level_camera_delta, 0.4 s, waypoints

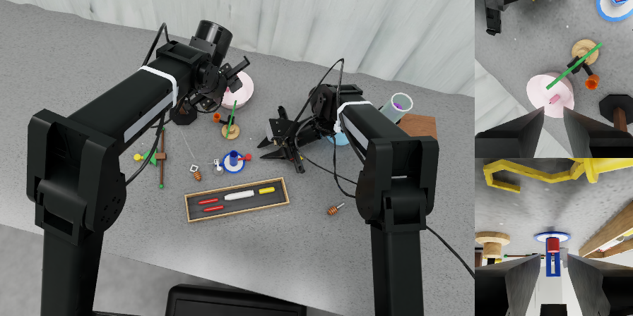R 76 696 288, -80 57 -18, 21 -2 -98, 28. L -18 613 402, 24 89 38, -80 40 -44, 24. Camera 743, 2 93 36, 100 -2 0

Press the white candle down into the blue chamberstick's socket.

R502500501501500499501 L501499386450421467499
